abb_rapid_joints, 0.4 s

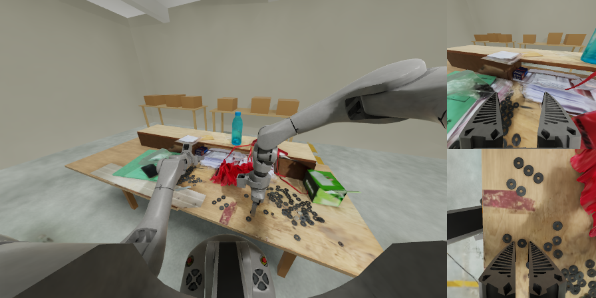R joints 25 -29 -131 -106 95 -55 4, 176 -129 18, 0 1 -100, 94 -33 0, 34. L joints 68 0 1 -101 -1 54 1, 515 223 123, 89 0 -45, 0 -100 0, 119. Base. Camera -238 23 585, 89 0 -46, 0 -100 0
T_ROB_R: MoveAbsJ [25.1,-29.3,-131.5,-106.3,94.8,-55.2,3.9], vmax, fine, tool0;
T_ROB_R: g_MoveTo 34.3;
T_ROB_L: MoveAbsJ [67.7,-0.3,0.5,-101.0,-0.7,54.2,1.1], vmax, fine, tool0;
T_ROB_L: g_MoveTo 118.7;
Set_base [0.0,0.0,0.0];

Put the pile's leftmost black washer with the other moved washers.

T_ROB_R: MoveAbsJ [26.7,-26.2,-131.2,-99.2,89.8,-56.1,13.8], vmax, fine, tool0;
T_ROB_R: g_MoveTo 35.1;
Set_base [-0.2,0.1,0.0];
